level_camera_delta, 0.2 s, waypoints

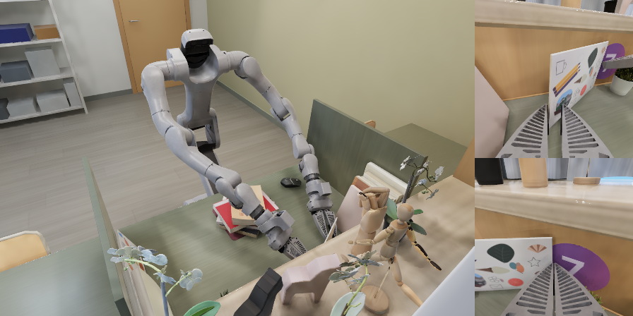R 251 860 604, 71 50 -50, -58 1 -81, 0. L 371 903 765, 14 43 -89, -98 -6 -19, 24. Base. Camera 948, 0 56 83, 100 0 0

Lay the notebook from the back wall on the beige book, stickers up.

R500500500 L491501512501503500486 B500500500
